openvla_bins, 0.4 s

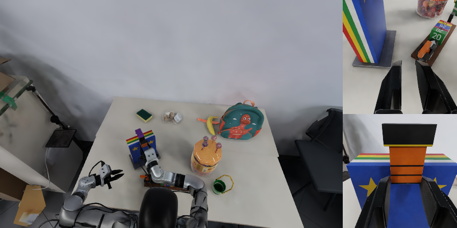R -142 172 925, -45 -69 56, 89 -33 31, 30. L -261 308 911, 81 -11 58, 49 66 -57, 14. Camera 1030, 3 -64 -77

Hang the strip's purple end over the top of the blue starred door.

128 128 128 128 128 128 0 128 128 128 128 128 128 47
